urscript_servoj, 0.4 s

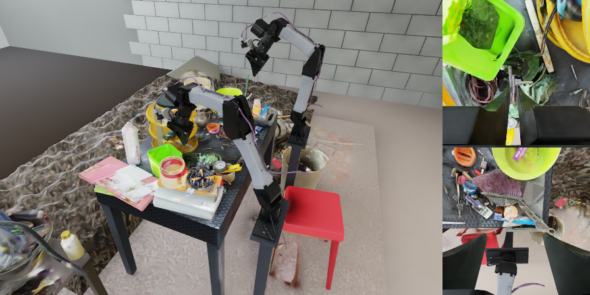R joints -10 84 111 -87 -5 -9, 274 -352 316, 50 -1 -87, 0 -100 1, 87. L joints -19 123 121 -69 -9 -23, 437 171 151, 35 5 -93, 9 -100 -1, 10. Camera -94 985 807, 32 -74 -58, -92 -39 -1
servoj([-0.1825, 1.4731, 1.9295, -1.5110, -0.0794, -0.1574]) # right
rq_move(0) # right
servoj([-0.3370, 2.1517, 2.1139, -1.2071, -0.1572, -0.4016]) # left
rq_move(225) # left

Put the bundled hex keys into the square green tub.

servoj([-0.1586, 2.2489, 2.3598, -1.2263, 0.0368, 0.0918]) # left
rq_move(255) # left
